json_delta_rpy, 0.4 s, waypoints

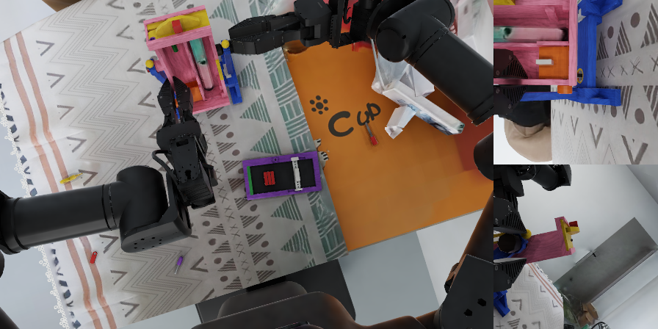R 498 -114 190, 6 100 -1, 77 -6 -64, 33. L 466 34 139, 87 -4 -49, 5 100 0, 7. Camera 271 -55 808, -1 -1 -100, -31 -95 1

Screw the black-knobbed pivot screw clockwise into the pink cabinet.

{"right": {"position": {"x": -6.4, "y": 2.4, "z": -4.9}, "rotation": {"roll": -2.0, "pitch": -24.9, "yaw": 0.8}, "grip": 0.31}, "left": {"rotation": {"roll": 0.0, "pitch": 0.1, "yaw": 0.0}, "grip": 0.00}}
